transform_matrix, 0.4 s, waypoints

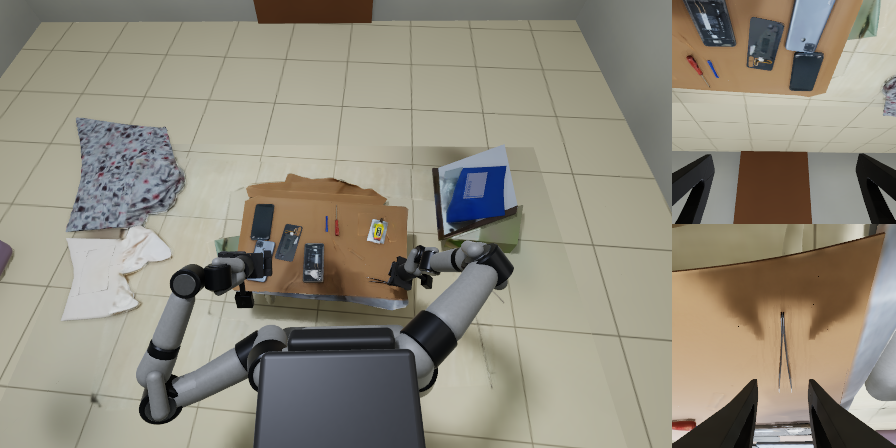R 318 -173 45, 10 41 -91, -97 23 0, 32. L 281 247 327, 58 0 -81, -1 100 0, 89. Camera -118 -5 1226, 49 2 -87, -1 -100 -2
right matrix: -0.208 -0.973 0.096 0.318 -0.885 0.229 0.406 -0.173 -0.417 0.000 -0.909 0.045; gripper: 0.032
left matrix: -0.812 -0.006 0.584 0.281 -0.005 1.000 0.004 0.247 -0.584 0.001 -0.812 0.327; gripper: 0.089

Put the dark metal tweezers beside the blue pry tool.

right matrix: -0.179 -0.980 0.087 0.316 -0.892 0.199 0.405 -0.176 -0.414 -0.005 -0.910 0.016; gripper: 0.030
